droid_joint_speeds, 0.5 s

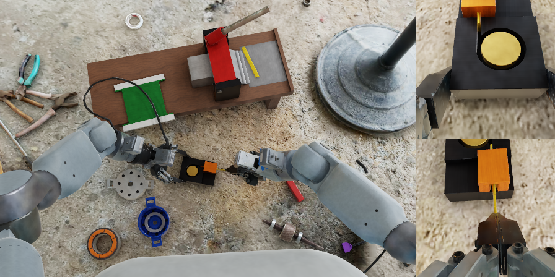R joints -50 56 -21 72 3 -5 -38, 362 -63 34, 15 63 -76, 97 -22 1, 2. L joints 24 -67 58 -34 -23 -34 50, 374 53 16, -17 -74 -65, -97 23 -2, 70. Camera 104 7 1197, 29 -2 -96, -5 -100 0

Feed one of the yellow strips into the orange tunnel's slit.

[0.02, 0.05, -0.02, -0.01, -0.02, -0.04, 0.01, 1.00, 0.00, 0.00, 0.00, 0.00, 0.00, 0.00, 0.00, 0.72]
